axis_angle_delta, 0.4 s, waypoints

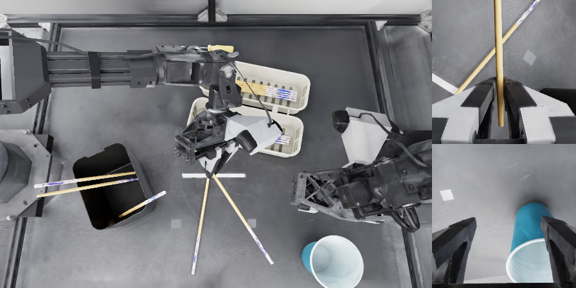R -72 -198 163, 0 1 -100, -17 -99 -1, 56. L -11 2 117, -62 8 -78, -50 72 47, 4. Camera -123 -4 691, 28 0 -96, 0 -100 0

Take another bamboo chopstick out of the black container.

right position: 0.0 -0.1 0.0; rotation: -0.71 -0.02 0.70 0.3; gripper: 5.7
left position: -0.4 0.3 -6.8; rotation: -0.55 -0.05 -0.84 47.6; gripper: 0.0
